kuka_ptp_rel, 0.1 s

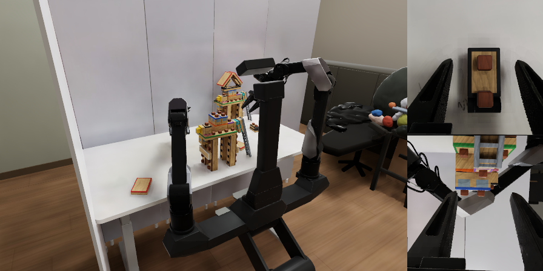R joints 22 88 -78 49 47 126, 220 -117 255, 4 81 -59, -100 4 -1, 50. L joints -26 142 -107 8 9 -6, 550 92 35, 68 -18 -71, -27 -96 -1, 65. Camera -638 602 613, 79 -45 -41, -49 -87 0

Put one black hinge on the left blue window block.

R: GRIP(52.0)
L: PTP_REL {A1 0.10, A2 0.47, A3 -0.46, A4 -0.02, A5 -0.02, A6 0.05}
L: GRIP(60.0)
